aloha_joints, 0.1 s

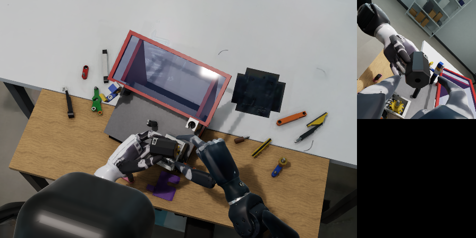R joints -40 -46 46 -38 12 25 -16, 358 -23 267, 7 94 -35, 74 18 65, 53, tips 3 83 170, 1 151 182, -12 97 120, -32 101 120, -51 103 119. L joints -21 25 -42 -39 -46 16 44, 360 17 252, 11 -91 40, 99 9 -7, 38, tips -14 105 157, -14 164 162, 5 116 106, 20 117 104, 41 119 105. Camera -16 -147 1315, 39 13 -91, 31 -95 0
[-0.359, 0.444, -0.732, -0.678, -0.806, 0.287, 0.761, 0.42, -0.014, 0.105, 0.157, -0.014, 0.164, 0.162, 0.005, 0.116, 0.106, 0.020, 0.117, 0.104, 0.041, 0.119, 0.105, -0.698, -0.796, 0.809, -0.669, 0.210, 0.428, -0.272, 0.60, 0.003, 0.083, 0.170, 0.001, 0.151, 0.182, -0.012, 0.097, 0.120, -0.032, 0.101, 0.120, -0.051, 0.103, 0.119]

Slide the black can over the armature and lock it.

[-0.360, 0.444, -0.732, -0.677, -0.806, 0.286, 0.760, 0.00, -0.014, 0.105, 0.157, -0.014, 0.164, 0.162, 0.005, 0.116, 0.106, 0.020, 0.117, 0.104, 0.041, 0.119, 0.105, -0.702, -0.759, 0.825, -0.675, 0.199, 0.471, -0.292, 0.65, 0.003, 0.083, 0.170, 0.001, 0.150, 0.182, -0.012, 0.097, 0.120, -0.032, 0.101, 0.120, -0.051, 0.103, 0.119]
